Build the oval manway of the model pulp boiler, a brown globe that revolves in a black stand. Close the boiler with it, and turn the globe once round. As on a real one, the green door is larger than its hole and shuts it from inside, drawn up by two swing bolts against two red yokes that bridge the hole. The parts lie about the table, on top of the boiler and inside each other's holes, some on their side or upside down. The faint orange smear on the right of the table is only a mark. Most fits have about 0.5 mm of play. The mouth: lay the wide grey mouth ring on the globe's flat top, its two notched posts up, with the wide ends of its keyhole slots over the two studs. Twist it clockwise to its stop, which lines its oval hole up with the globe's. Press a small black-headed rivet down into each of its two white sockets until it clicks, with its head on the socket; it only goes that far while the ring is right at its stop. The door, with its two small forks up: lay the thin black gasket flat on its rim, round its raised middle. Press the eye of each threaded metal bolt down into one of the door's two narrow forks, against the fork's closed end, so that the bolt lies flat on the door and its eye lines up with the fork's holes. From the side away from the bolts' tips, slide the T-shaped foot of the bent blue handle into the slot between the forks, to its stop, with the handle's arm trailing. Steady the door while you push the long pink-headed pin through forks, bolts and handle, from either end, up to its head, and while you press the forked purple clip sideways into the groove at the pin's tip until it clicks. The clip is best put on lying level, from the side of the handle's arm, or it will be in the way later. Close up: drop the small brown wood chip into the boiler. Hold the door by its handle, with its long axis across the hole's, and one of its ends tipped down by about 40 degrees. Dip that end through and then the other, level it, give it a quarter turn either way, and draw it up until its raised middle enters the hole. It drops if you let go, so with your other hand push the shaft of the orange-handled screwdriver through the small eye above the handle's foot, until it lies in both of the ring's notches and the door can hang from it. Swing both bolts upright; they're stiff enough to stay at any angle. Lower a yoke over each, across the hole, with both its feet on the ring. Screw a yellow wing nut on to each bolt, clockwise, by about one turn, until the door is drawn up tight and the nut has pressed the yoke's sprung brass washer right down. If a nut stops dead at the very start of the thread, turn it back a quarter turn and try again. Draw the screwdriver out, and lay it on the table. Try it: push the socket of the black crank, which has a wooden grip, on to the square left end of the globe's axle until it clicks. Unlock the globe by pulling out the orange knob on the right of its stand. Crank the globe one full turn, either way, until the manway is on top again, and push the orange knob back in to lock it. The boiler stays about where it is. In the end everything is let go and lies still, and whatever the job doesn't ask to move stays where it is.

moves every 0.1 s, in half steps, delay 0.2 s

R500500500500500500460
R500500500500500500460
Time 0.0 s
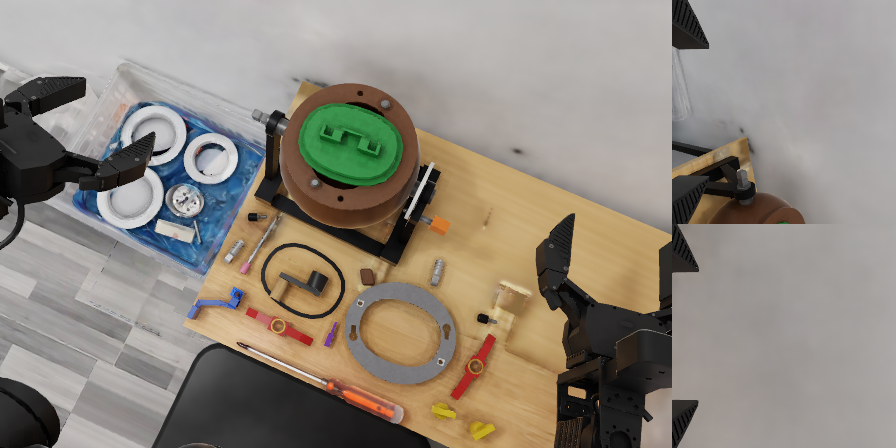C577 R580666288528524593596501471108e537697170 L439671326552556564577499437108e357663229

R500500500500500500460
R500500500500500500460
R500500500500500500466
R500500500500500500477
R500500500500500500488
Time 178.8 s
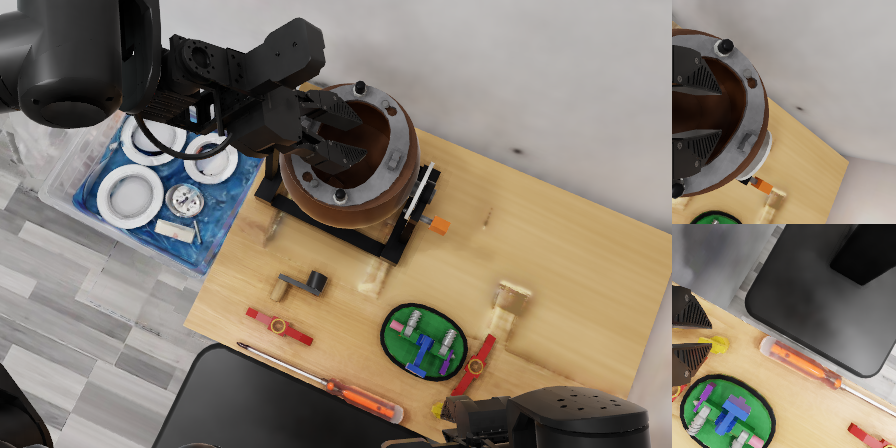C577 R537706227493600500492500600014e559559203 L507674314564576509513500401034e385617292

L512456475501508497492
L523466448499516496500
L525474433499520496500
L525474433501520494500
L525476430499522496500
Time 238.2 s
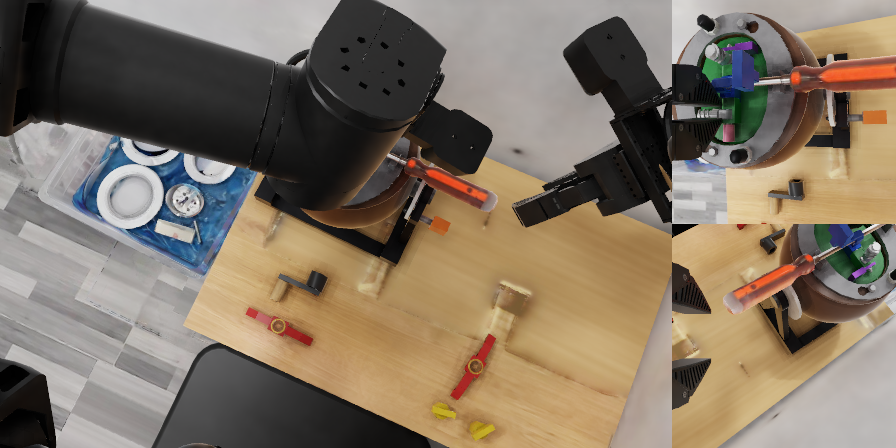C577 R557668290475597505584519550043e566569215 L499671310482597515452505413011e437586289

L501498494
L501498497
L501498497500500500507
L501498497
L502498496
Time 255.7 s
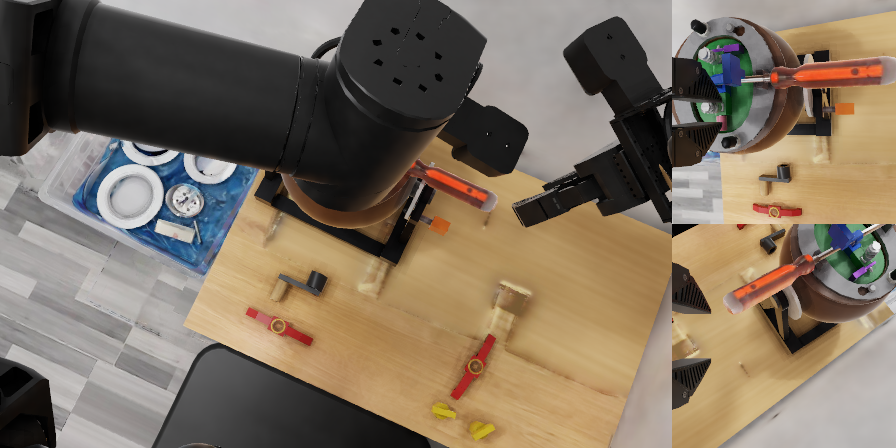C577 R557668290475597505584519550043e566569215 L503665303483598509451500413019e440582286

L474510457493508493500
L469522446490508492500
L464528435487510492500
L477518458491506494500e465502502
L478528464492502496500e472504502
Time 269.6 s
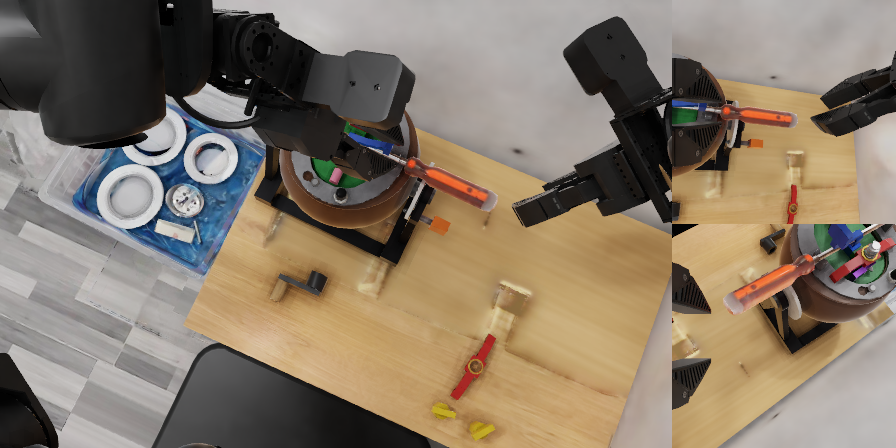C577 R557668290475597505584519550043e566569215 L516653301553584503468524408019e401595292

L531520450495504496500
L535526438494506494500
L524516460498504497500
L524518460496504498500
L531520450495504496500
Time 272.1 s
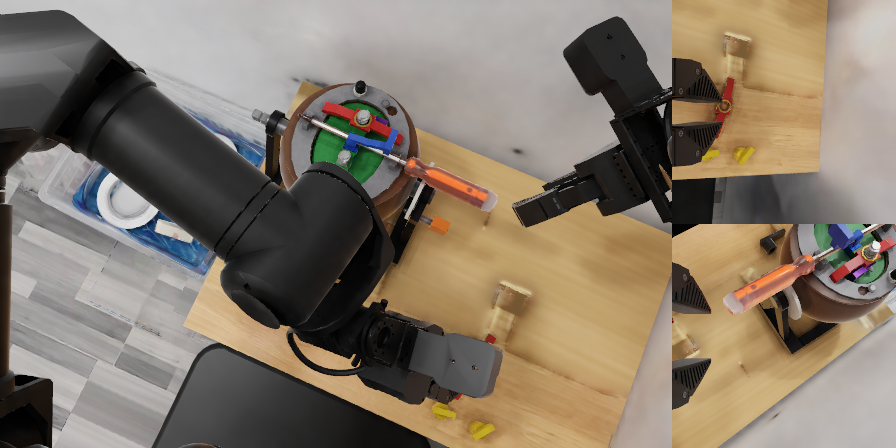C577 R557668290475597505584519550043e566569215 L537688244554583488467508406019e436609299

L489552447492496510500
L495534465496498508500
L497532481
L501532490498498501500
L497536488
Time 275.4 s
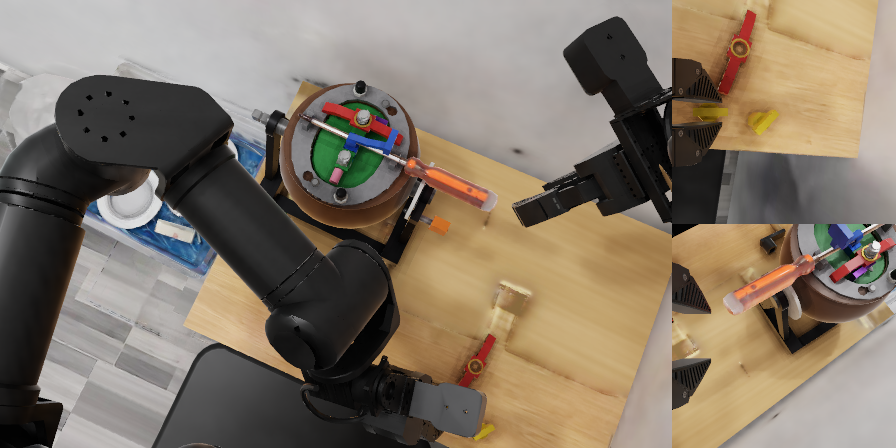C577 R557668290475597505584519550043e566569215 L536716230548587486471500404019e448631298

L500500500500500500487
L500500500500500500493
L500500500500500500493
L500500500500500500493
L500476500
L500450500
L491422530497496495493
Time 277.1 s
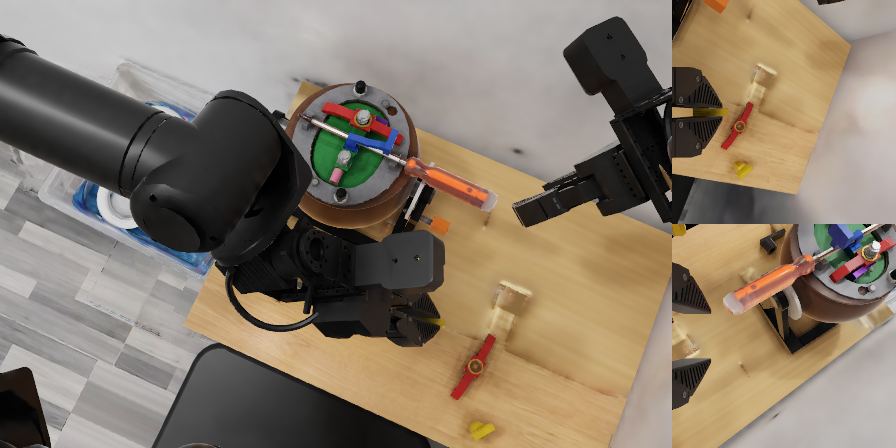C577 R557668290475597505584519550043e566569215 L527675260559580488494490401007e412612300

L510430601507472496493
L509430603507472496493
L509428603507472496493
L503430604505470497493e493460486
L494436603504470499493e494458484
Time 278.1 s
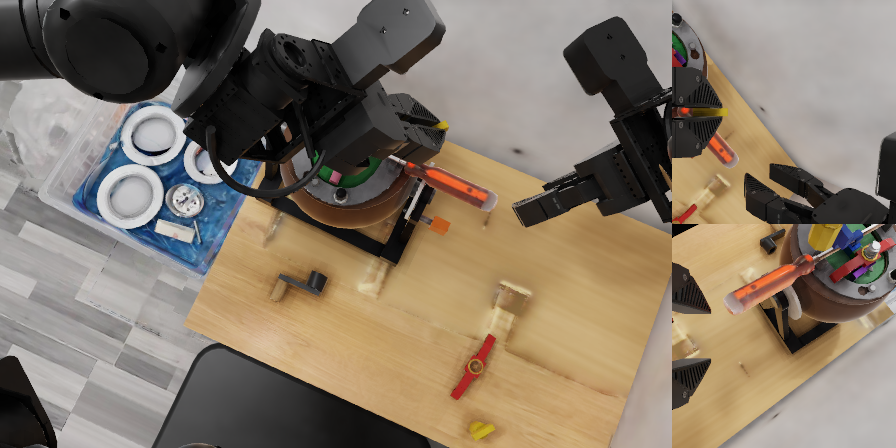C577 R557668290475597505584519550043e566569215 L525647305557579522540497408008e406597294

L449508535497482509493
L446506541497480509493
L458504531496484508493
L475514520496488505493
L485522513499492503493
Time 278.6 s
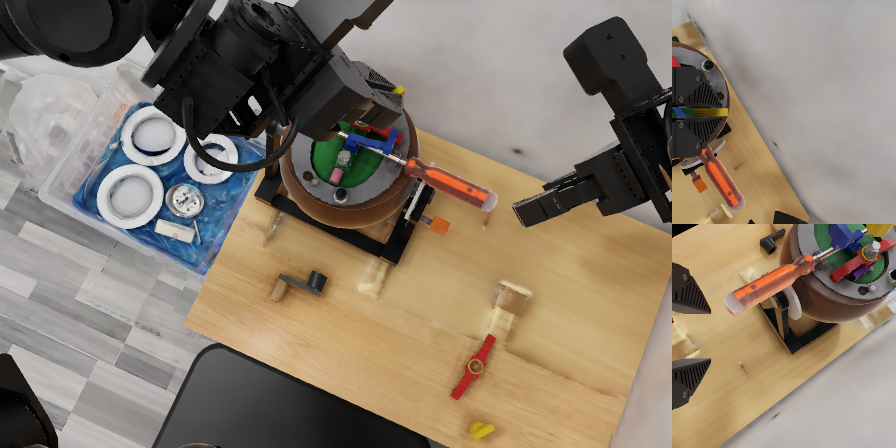C577 R557668290475597505584519550043e566569215 L514647316546584529555499417008e401596293

L490526507499494503493
L491524504
L492518503499498503493
L493516504498496504493
L495514503
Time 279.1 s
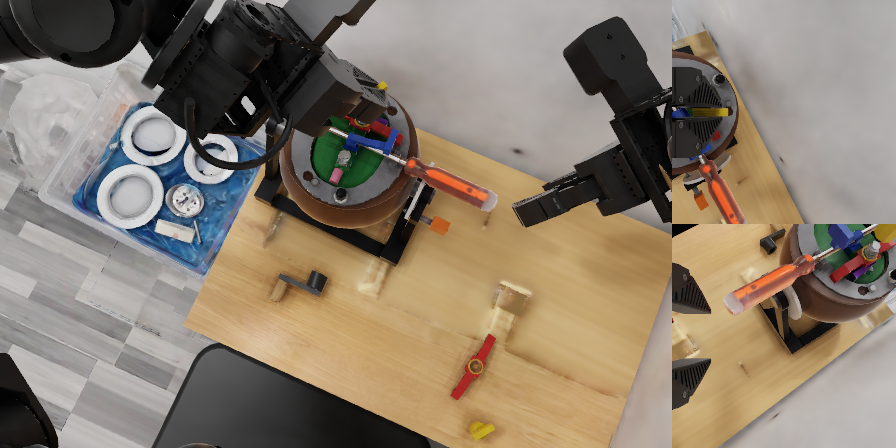C577 R557668290475597505584519550043e566569215 L510652318542585531560499420008e400597293

L495514503
L495514503500498500493
L495510503
L496506501
hold
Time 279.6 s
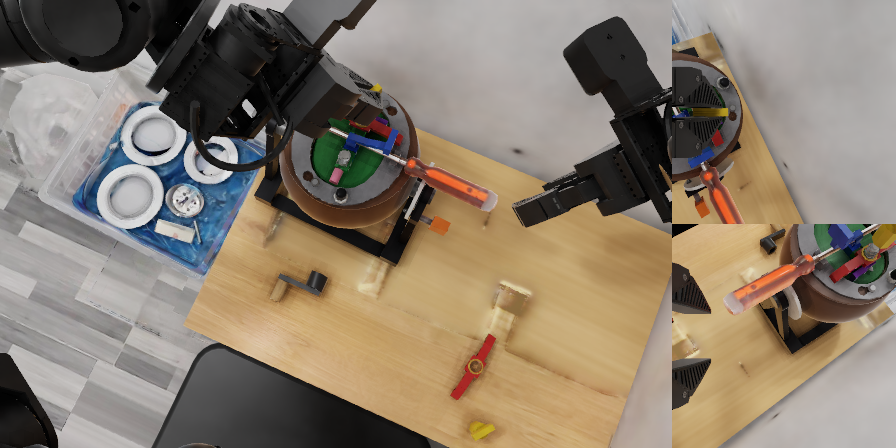C577 R557668290475597505584519550043e566569215 L510655319540586531562500421008e400598293

hold
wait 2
Le502472489
Le505444475
L499498503e509432467
L496498505e513432465
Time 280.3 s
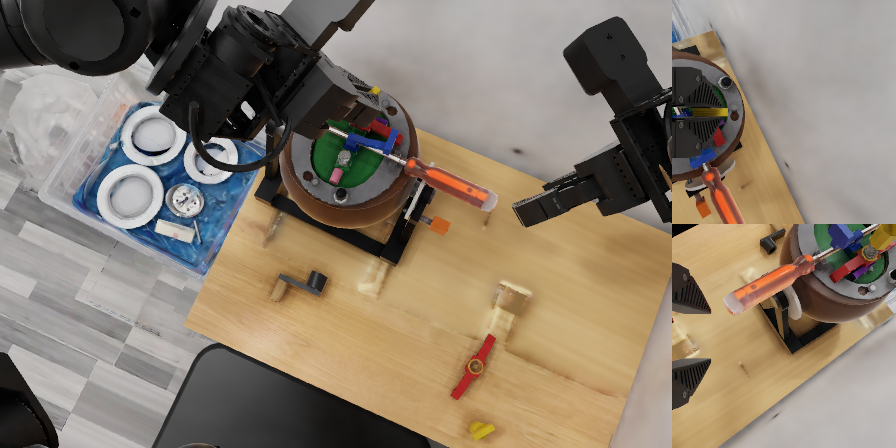C577 R557668290475597505584519550043e566569215 L509656319540586530562498422008e399597292

L495498503e514436464
L495498503e518438462
L495498503e517452467
L495498503
hold
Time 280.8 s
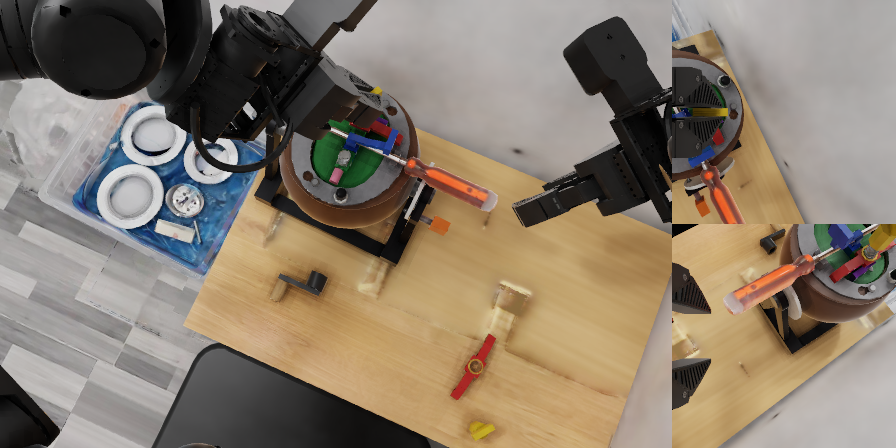C577 R557668290475597505584519550043e566569215 L510656319541586530562499421008e402580284

hold
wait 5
L498508501
L497514502
L496514501
L498512501
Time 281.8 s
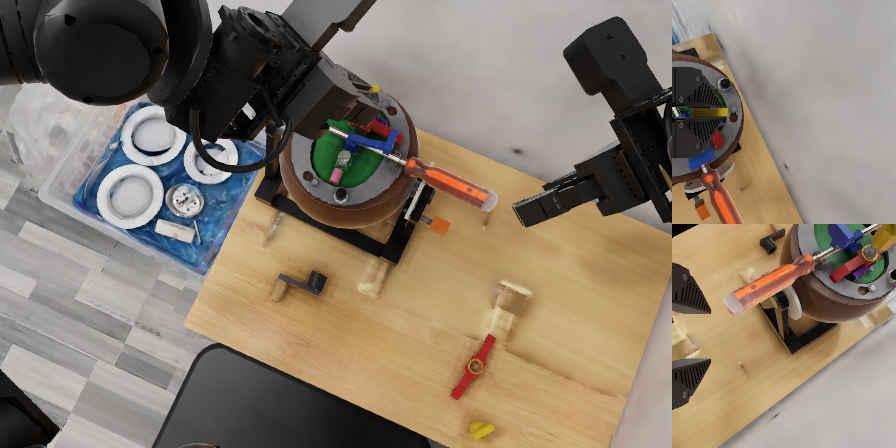C577 R557668290475597505584519550043e566569215 L509656319540586532562500422008e403578282

L498512501
L498514501
L498514501
L498514501
L497514499
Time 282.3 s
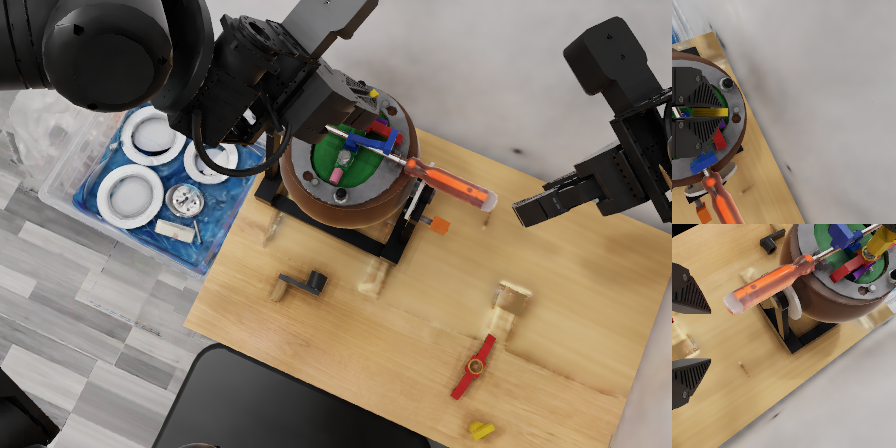C577 R557668290475597505584519550043e566569215 L509659319540586531562500422008e403579282

L497510499
L498504501
hold
hold
hold
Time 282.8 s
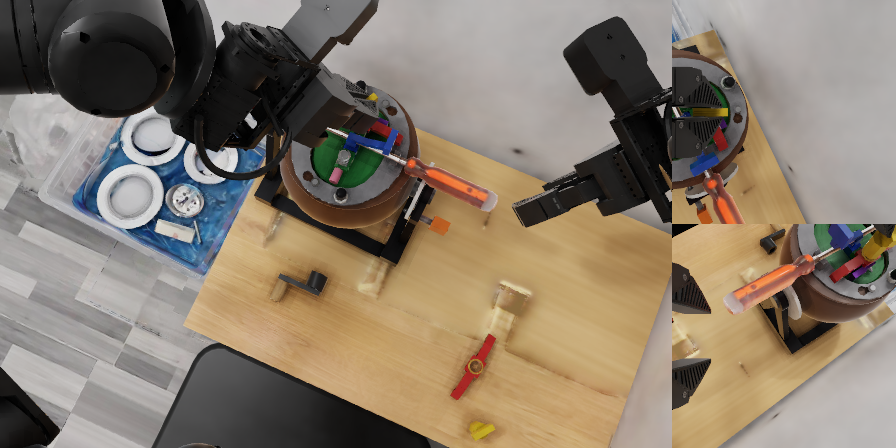C577 R557668290475597505584519550043e566569215 L509661319540586531562500422008e403579283

hold
hold
L498502501501498502525
L498502501501498502525
L502500499500500500521
L502500499500502500509
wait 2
L500500500498510511500
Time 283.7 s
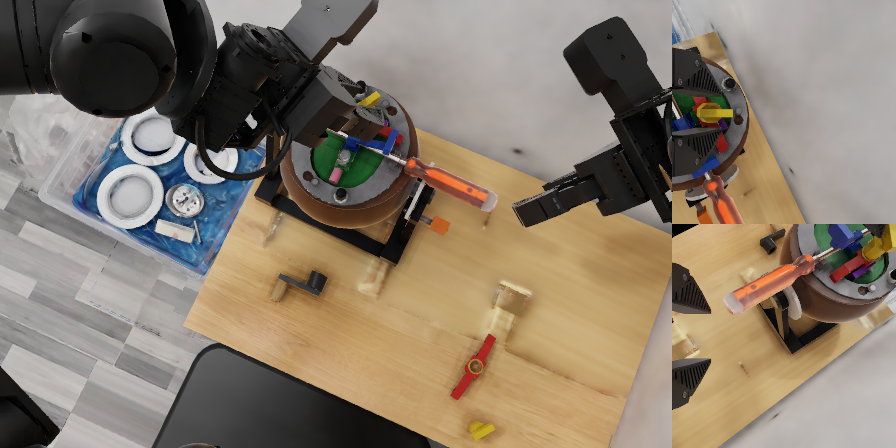C577 R557668290475597505584519550043e566569215 L508661320539586532562500422031e404579283

L500502500495520521500
L504498507494522523500
L506498508495522525500
L507498507495522525500
L506498506494522523500
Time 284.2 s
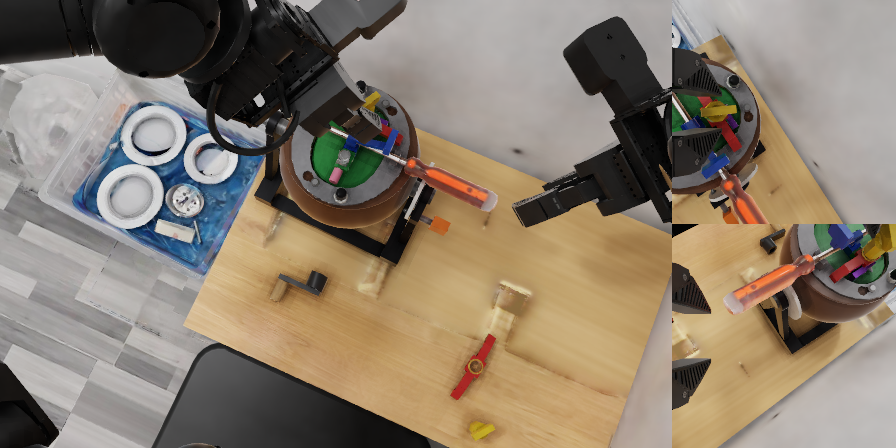C577 R557668290475597505584519550043e566569215 L508663319530593523550505414031e414576283

L505500504494522523500
L507500503494522523500
L507498500496512512500
L509498499
hold
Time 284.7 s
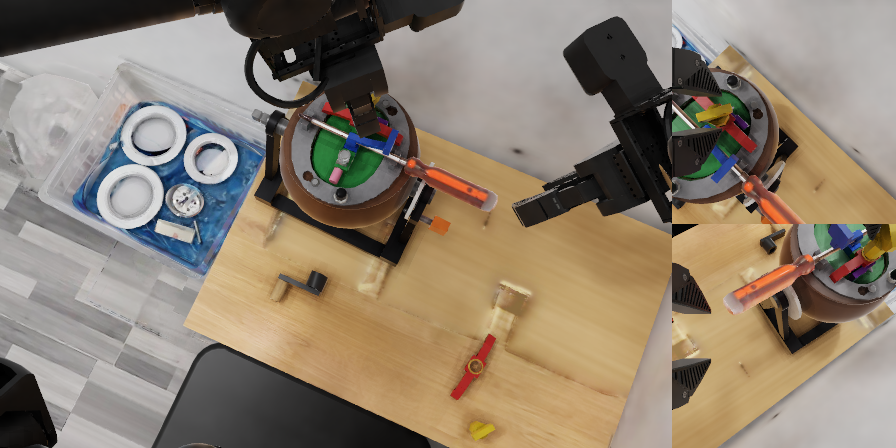C577 R557668290475597505584519550043e566569215 L508663320513598514530509405031e432577284

hold
hold
hold
L502500499500502500479
L500500500500502500479
L499500498500500500483
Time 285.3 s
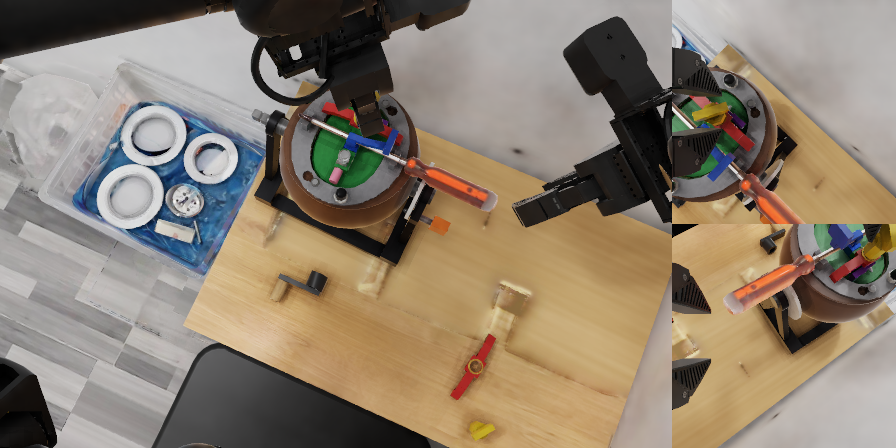C577 R557668290475597505584519550043e566569215 L509663320512598513530509405031e433577284

L499500498498500501493
hold
hold
hold
hold
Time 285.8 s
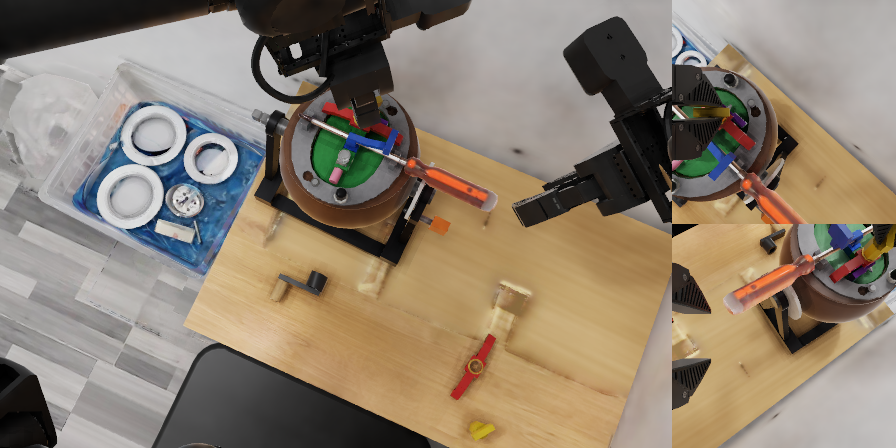C577 R557668290475597505584519550043e566569215 L509663320512598513529509405011e434577284

L500500500503514501500
L500500500505526504500
L501502494502530503500
L503502493502530503500
L501502494502532503500e492494496
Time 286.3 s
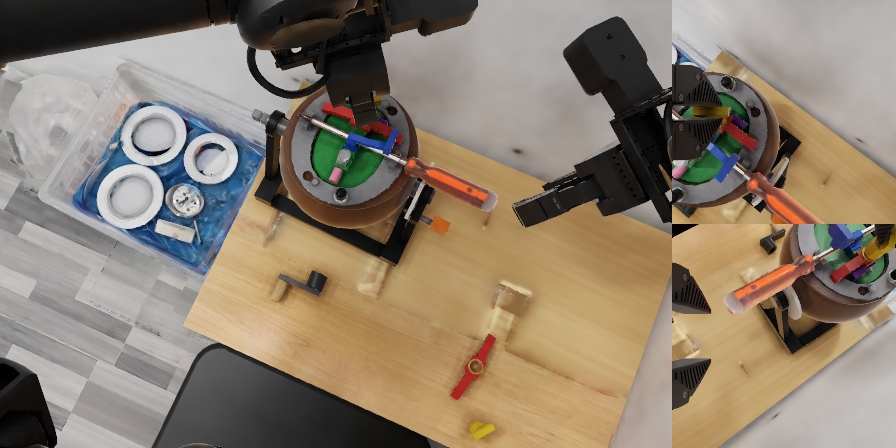C577 R557668290475597505584519550043e566569215 L508663321512598514517512402011e433578285

L501500494503534505500e491490494
L496500498504536507500
L498502497503540505500
L496502498504548507500
L496502498507554507500
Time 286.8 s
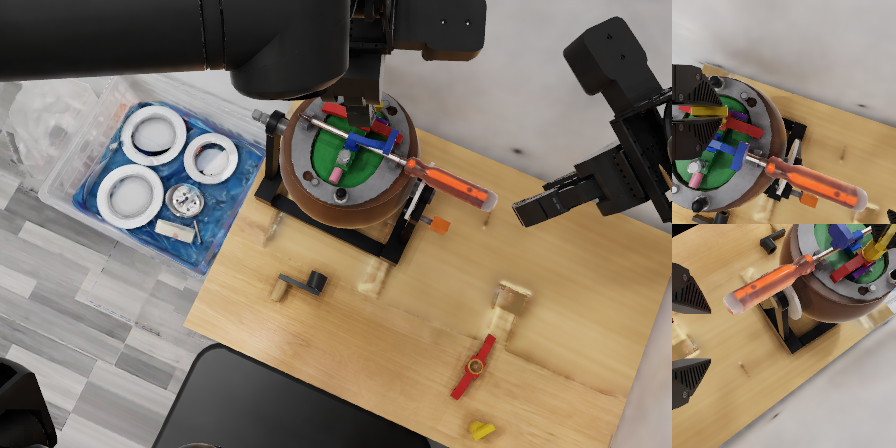C577 R557668290475597505584519550043e566569215 L509662320512598513489515402011e431578285

L496502498508566509500
L494502499508574512500
L493502500509582513500
L494502502511588512500
L496504501509596513500
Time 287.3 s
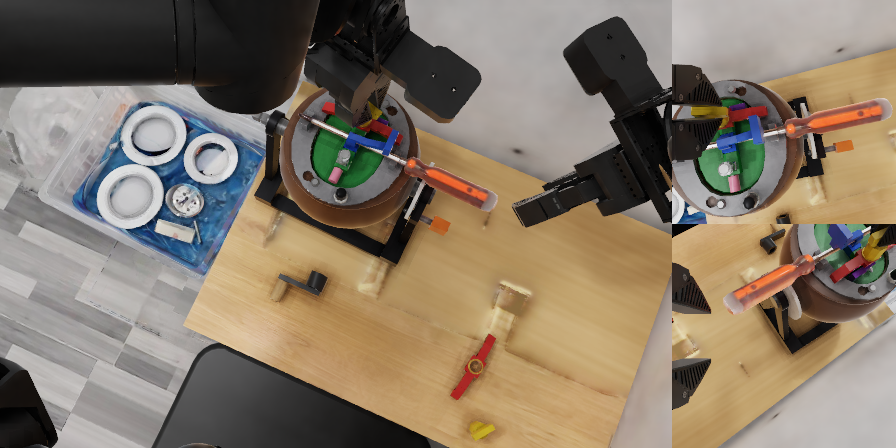C577 R557668290475597505584519550043e566569215 L509662320512598513431518430011e426578285

L496504501509600513500
L497502502511602512500
L501500502511600512500e539526515
L503500501509596513500e556526511
L504500502511594512500
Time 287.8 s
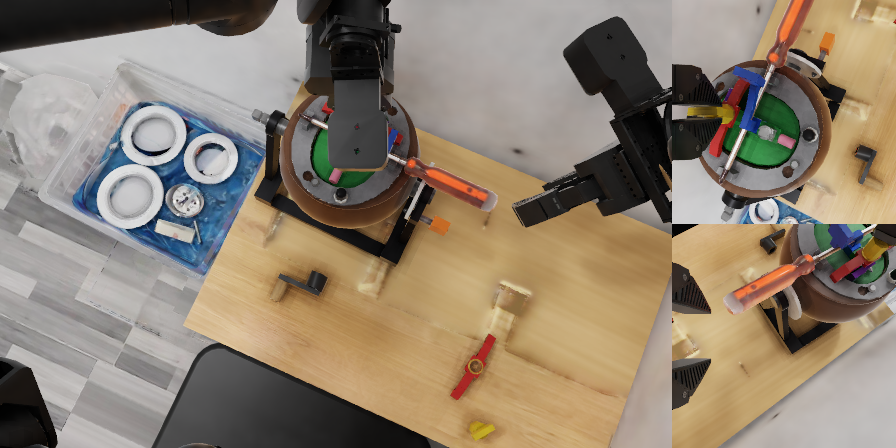C577 R557668290475597505584519550043e566569215 L508663320511598514402509516011e427584289

L504500502509586510500
L504498499507580510500
L504498499503544505500
L507498496499510498500
hold
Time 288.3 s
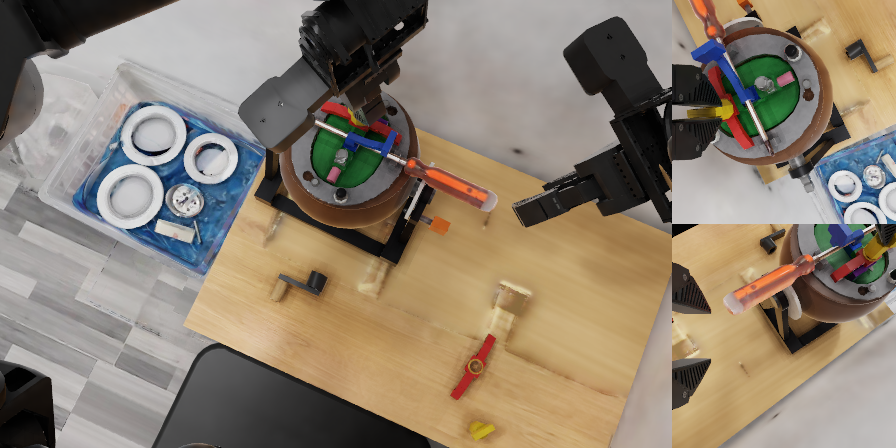C577 R557668290475597505584519550043e566569215 L508663321511598514441495581011e440591292

hold
hold
L502500499500500500530
L502500499500500500530
L500500500500500500524
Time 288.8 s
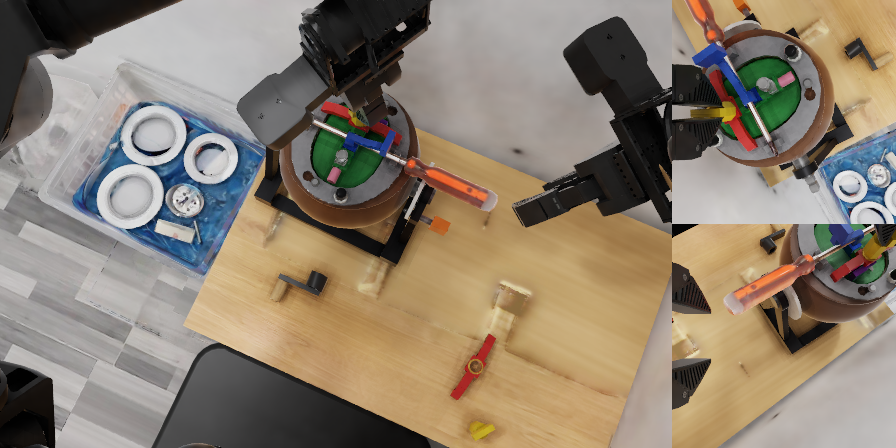C577 R557668290475597505584519550043e566569215 L508663320511598514443495582011e441592292

L500500500500500500509
hold
hold
hold
hold
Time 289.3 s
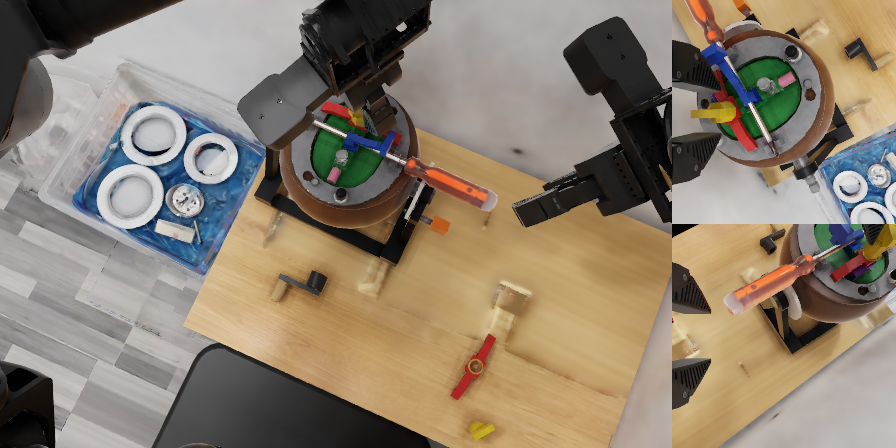C577 R557668290475597505584519550043e566569215 L508663320511598514443495582040e441592292

L500506500
L500510500
L499508498495470496500
L499502498492440491500
L487500509493420493500
L487502506490410492500
L486502504490406492500
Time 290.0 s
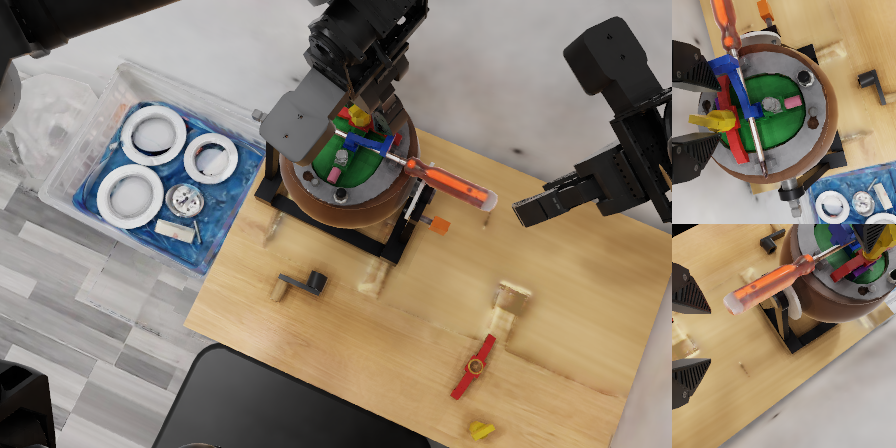C577 R557668290475597505584519550043e566569215 L510664320513598512422503562040e436589291

L488502501489404491500
L490500499491402490500
L492502498491400490500
L492500498489404488500
L493500500491410490500
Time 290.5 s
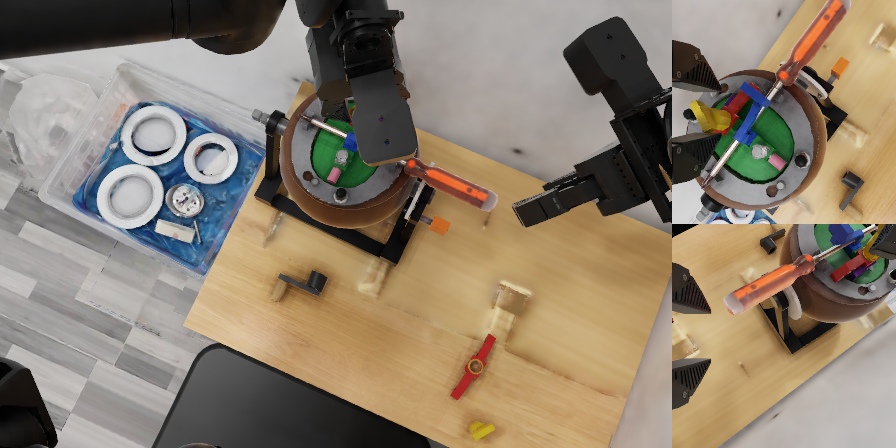C577 R557668290475597505584519550043e566569215 L509664320512598513404515475040e426580287

L496498498492416491500e520476479
L501498497492422491500e525482483
L498496501493432493500
L499496503494438492500
L503496501494448492500
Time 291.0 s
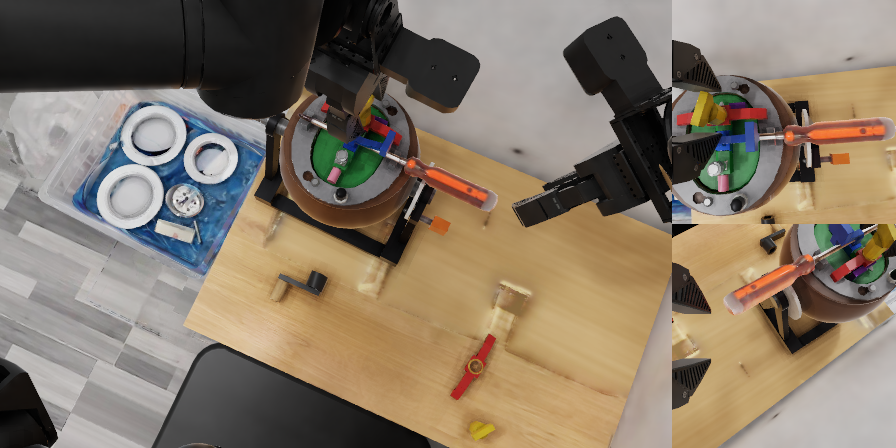C577 R557668290475597505584519550043e566569215 L508664320512599512454517413040e428575283

L503496501494456494500
L504498502497462495500
L504498502497466495500
L503498501497470495500
L502498503497470495500
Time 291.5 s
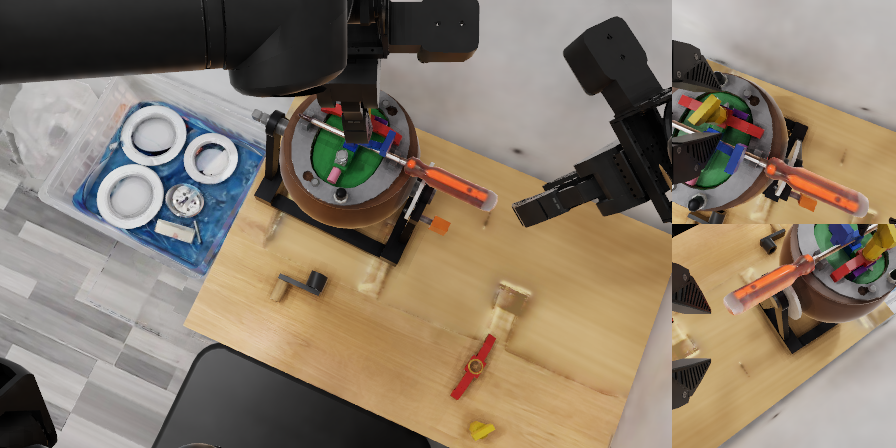C577 R557668290475597505584519550043e566569215 L508664320512598513496514401040e432576283

L502498503497472495500
L501498504498472497500
L498500504496470498500
L499498506498468497500
L497498509501482497500
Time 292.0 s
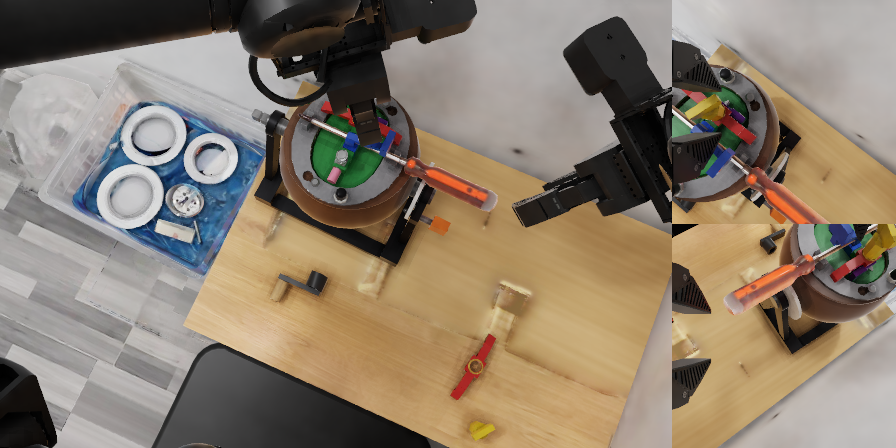C577 R557668290475597505584519550043e566569215 L509664319512598512523509403040e433577283

L498496508
hold
hold
hold
L501498502500500500470
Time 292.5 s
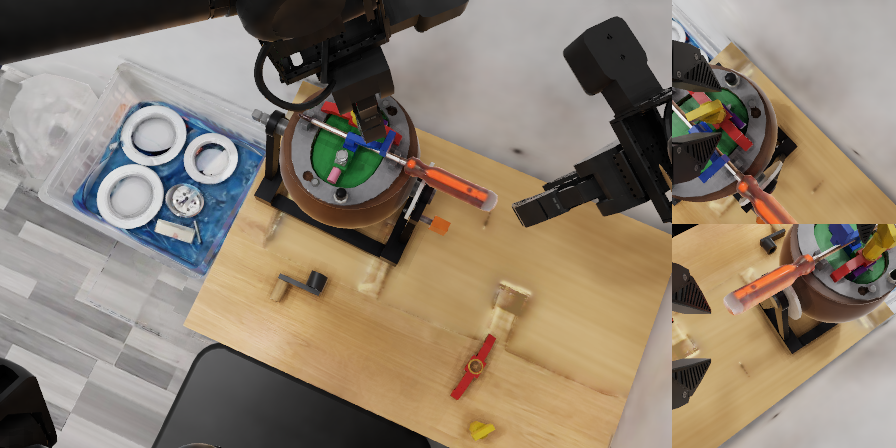C577 R557668290475597505584519550043e566569215 L508664320512598513534509406040e434576282

L501500502500500500470
L501500502500500500477
L500500500500500500491
hold
hold
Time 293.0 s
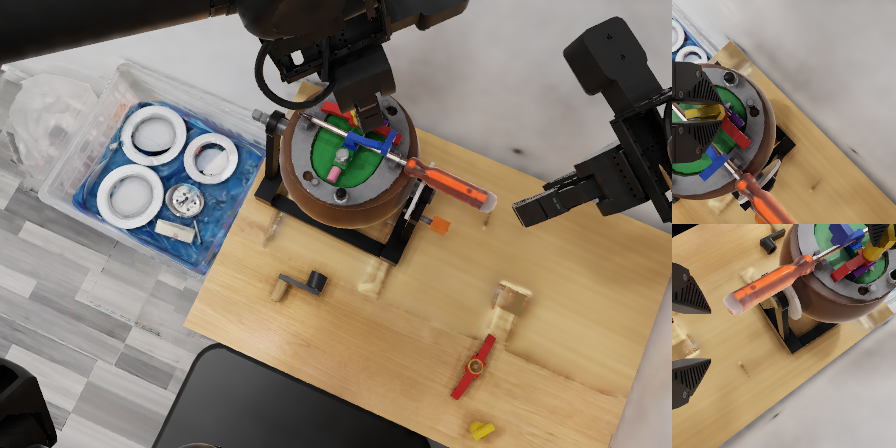C577 R557668290475597505584519550043e566569215 L509664320513598513534508406014e434576282

hold
L497502502502514503506
L498502501503528505500
L501502497503532505500
L501504497503532505500
L501504494502534503500
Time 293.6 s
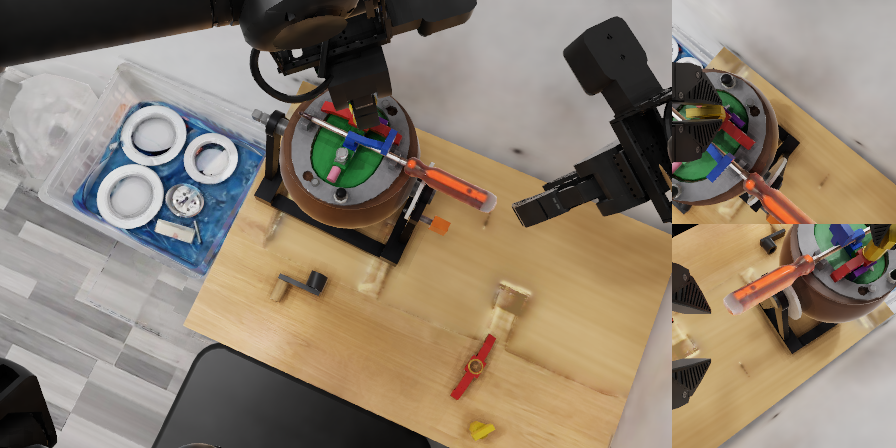C577 R557668290475597505584519550043e566569215 L509663320512598514521511403013e434576283

L500504493502534503500
L498504494503536505500
L499504496503540508500
L499504496503546508500
L498504497504552507500
